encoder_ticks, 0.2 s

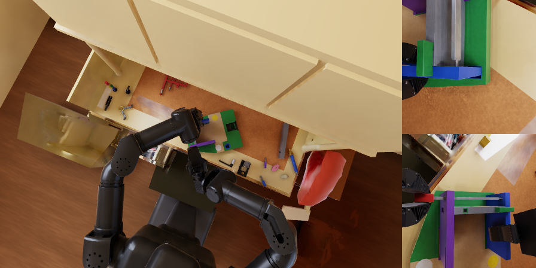R joints 69 -161 -62 -113 -143 15 -43, 410 79 96, 36 32 -88, 60 -80 -5, 14. L joints -101 19 -107 -62 -105 -61 28, 587 114 68, 15 -22 -96, 81 59 -1, 12. Camera 413 46 1126, 11 4 -99, 38 -93 0
2830,217,1347,759,420,2218,1554,14,902,2260,826,1348,855,1354,2366,12

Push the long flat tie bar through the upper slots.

2831,213,1346,767,418,2222,1558,0,902,2260,826,1348,855,1354,2366,0
